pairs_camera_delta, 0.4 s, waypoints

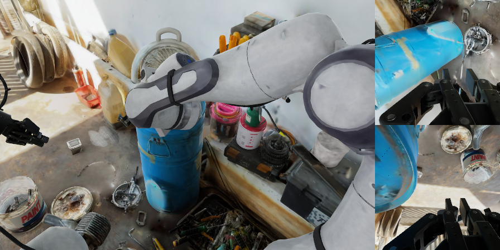R -197 -10 843, -58 40 71, -47 56 -69, 15. L -491 55 869, 65 45 61, -75 45 48, 28. Camera 1150, 2 -74 -67

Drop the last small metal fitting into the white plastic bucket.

R: position x=-30 y=+3 z=+0 rotation rx=+4.0 ry=-9.4 rz=-3.7 grip=-15 | L: position x=+48 y=-24 z=-32 rotation rx=-0.1 ry=+4.9 rz=-2.2 grip=+3
